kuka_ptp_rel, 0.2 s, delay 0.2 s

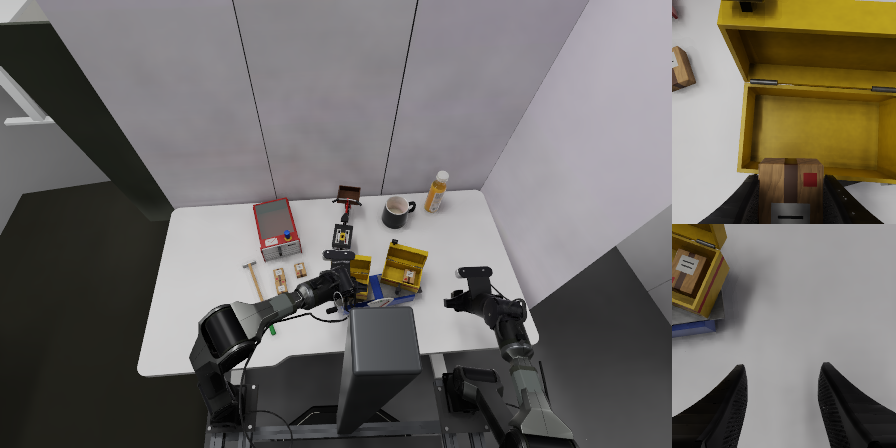R joints -8 52 -30 5 44 -14, 212 -324 176, 51 2 -86, 3 -100 -1, 40. L joints -60 104 -77 21 56 -61, 263 4 155, 36 -5 -93, -13 -99 0, 34. Camera -127 34 1072, 55 -3 -84, -5 -100 0

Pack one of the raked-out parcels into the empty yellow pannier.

R: PTP_REL {A1 0.00, A2 0.00, A3 0.00, A4 0.00, A5 -0.07, A6 0.00}
R: GRIP(39.5)
L: PTP_REL {A1 -0.26, A2 2.32, A3 -3.06, A4 0.23, A5 0.66, A6 0.41}
L: GRIP(29.8)
